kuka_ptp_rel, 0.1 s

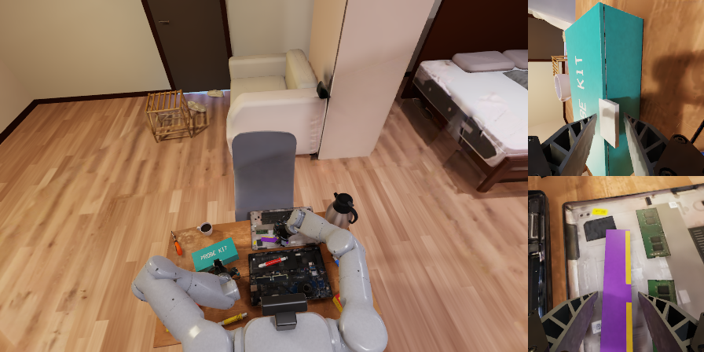R joints -11 -75 -39 -46 71 8 40, 528 -35 15, 10 48 -87, 98 -21 0, 42. L joints -2 -46 62 -119 -78 37 69, 397 269 61, 75 26 -61, -58 -19 -79, 28. Camera -90 41 1251, 66 -3 -75, -9 -100 -3

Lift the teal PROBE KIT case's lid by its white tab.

R: GRIP(42.4)
L: PTP_REL {A1 -6.16, A2 1.27, A3 1.16, A4 -1.13, A5 0.64, A6 1.94, A7 -8.33}
L: GRIP(27.6)
